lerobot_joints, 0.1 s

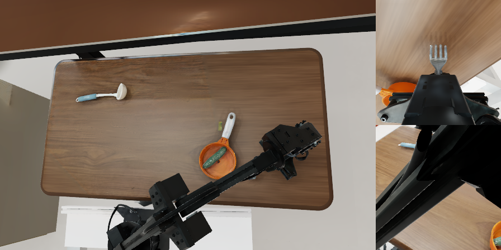R joints -58 43 -25 -2 101 -3, 189 -312 49, -27 35 -90, -83 -56 4, 10. Camera 147 -254 711, 19 19 -96, 2 -98 -19
{"j1.pos": -57.6, "j2.pos": 42.9, "j3.pos": -25.0, "j4.pos": -2.1, "j5.pos": 101.1, "j6.pos": -2.5, "grip.pos": 18}

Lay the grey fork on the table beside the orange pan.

{"j1.pos": -52.0, "j2.pos": 40.2, "j3.pos": -24.5, "j4.pos": 0.3, "j5.pos": 101.7, "j6.pos": 0.4, "grip.pos": 0}
